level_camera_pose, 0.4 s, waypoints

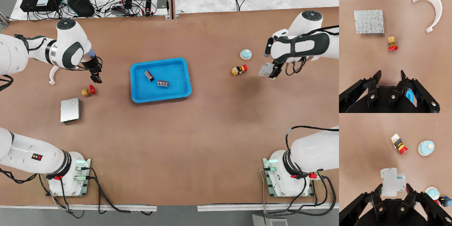R 489 923 610, 0 100 0, 34 0 94, 77. L -420 892 589, -3 100 0, -17 0 98, 66. Camera 1029, -5 92 38, 100 6 0
R622731403500600500534500594077 L395723397497600500483500598066

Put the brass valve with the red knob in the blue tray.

R622731403500600500534500594037 L365732390500600500473500596066
